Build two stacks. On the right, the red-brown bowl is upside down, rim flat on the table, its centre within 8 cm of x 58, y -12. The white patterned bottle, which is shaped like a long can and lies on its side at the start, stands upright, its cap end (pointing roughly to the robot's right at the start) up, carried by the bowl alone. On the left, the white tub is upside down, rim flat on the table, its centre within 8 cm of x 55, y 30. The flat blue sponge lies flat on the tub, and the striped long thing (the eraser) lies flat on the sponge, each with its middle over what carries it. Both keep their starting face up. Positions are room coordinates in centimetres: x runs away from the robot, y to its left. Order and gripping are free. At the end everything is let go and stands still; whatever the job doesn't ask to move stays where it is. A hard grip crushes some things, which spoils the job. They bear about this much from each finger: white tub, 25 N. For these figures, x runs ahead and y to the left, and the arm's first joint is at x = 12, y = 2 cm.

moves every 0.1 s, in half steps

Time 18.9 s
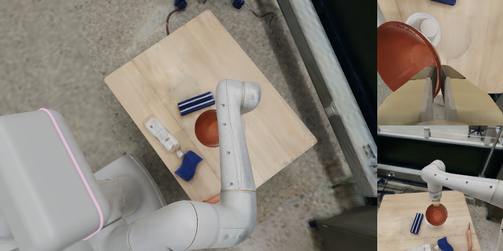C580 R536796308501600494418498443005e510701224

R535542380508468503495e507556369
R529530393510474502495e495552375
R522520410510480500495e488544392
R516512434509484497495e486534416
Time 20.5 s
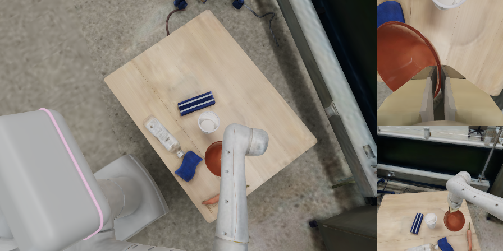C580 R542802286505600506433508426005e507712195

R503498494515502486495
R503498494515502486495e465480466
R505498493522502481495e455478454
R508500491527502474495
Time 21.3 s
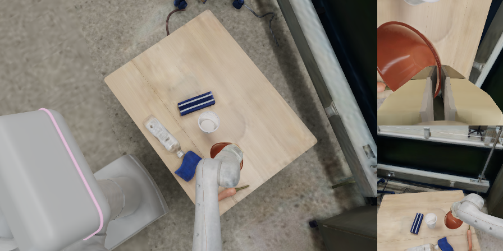C580 R544803285536585539443553437005e490709174

R503510492529502475495
R502510490529500475495
R501512492529500475495
R501514492529500475495
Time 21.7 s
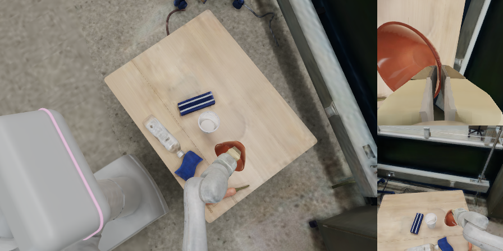C580 R546804284551566555456575451005e485717163

R501518494528500477495
R501518494528500477495
R501520494530500477495
R499520496532500477495
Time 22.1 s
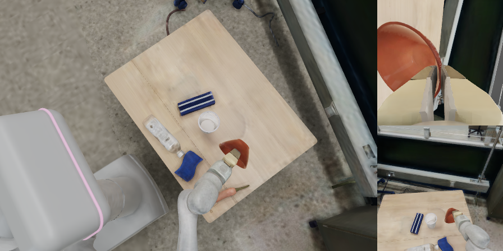C580 R547807283562542566473591467005e483742150

R499524494532502477495
R499524496530502477495
R501526496530500479495
R503526494532500477495
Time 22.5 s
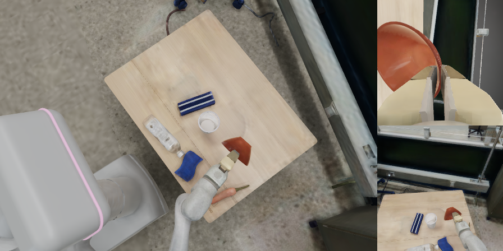C580 R547810282567515573492599487005e475779142

R506530491532502477495e409716496
R504534490532502479495
R506528491532502479495
R505530493530502477495
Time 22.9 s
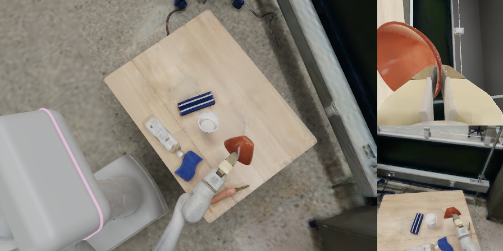C580 R547816281566487574511599508005e458816144

R503520494520502487495e434612543
R501520496510502500495
R500514500
R493516493497500504514
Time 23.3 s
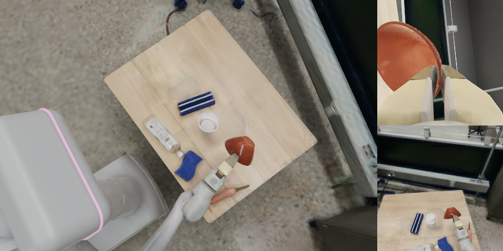C580 R548820280567481572513598514006e450828149

R482514487493500507508
R484506487493500505500
R486512487493498507504
R484516485492498509500
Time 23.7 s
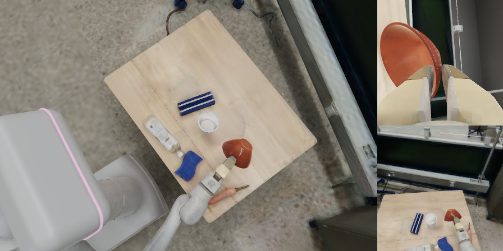C580 R545822277568488573509599509016e448823145

R486512487493500505500e482490489
R486514489493500505506e479494492
R486518487494500509505
R489514492495500507500
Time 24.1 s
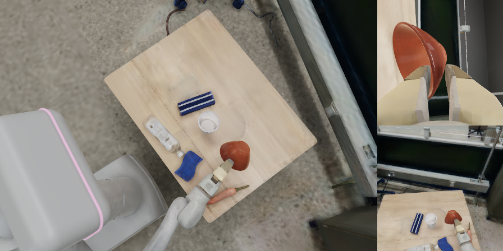C580 R543825275568494573504600504022e446819142

R489516492495500507507
R486520489492498509507
R484524487490498510513
R486522487488498510510
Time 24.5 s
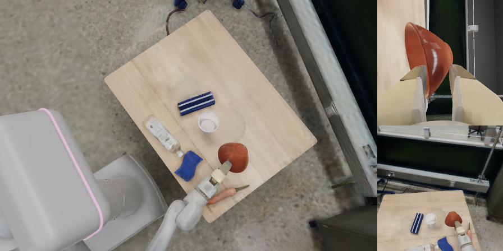C580 R541829272568503573498600498035e446813139

R487522492488500508517
R491520492490500508512e506474491
R492520499490498510524
R496516499490498510519
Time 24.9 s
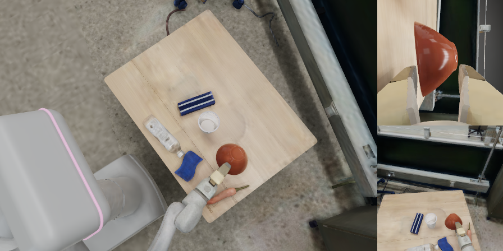C580 R540833271568513572491599490061e449807137

R493520503490498508512
R494526501490498508500
R495522503495498507500
R489510494e490496496
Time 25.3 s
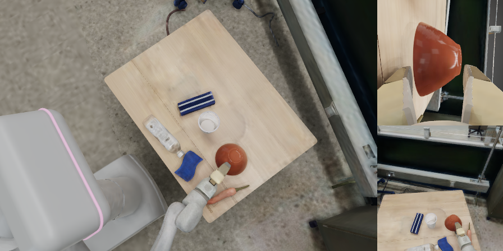C580 R539837270566520572487598485069e451802136

R480504484
R477502478
R477502478
R477502478
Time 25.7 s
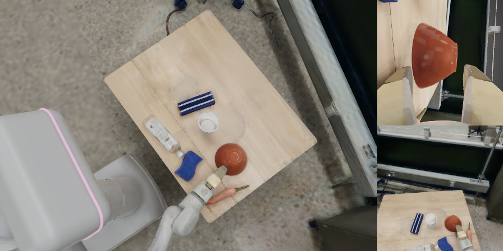C580 R535837266566520572487598485069e446800133

R481504480
R477474478
R474444475
R478414474
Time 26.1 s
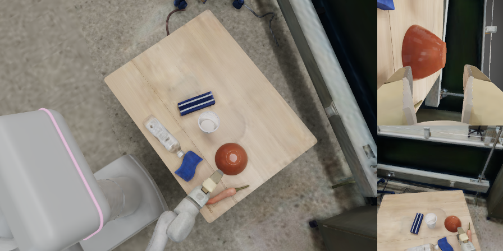C580 R530829262566520572486598486069e441789130

R482404477
R494404466505490509526
R504412456511480520526
R514452464502488513515
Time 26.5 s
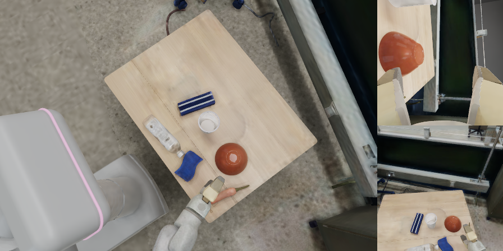C580 R529811256558521579479597490094e439761128

R509490483
R498506498
hold
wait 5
R497502506502500502500e504504501
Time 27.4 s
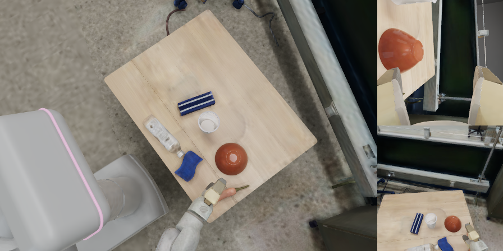C580 R530810255558522579478597489095e441755129

R491506517507496509500e516502503
R480512535510490514500e533500506
R471518550515486521500e553500509
R463520563518482527500e569498514
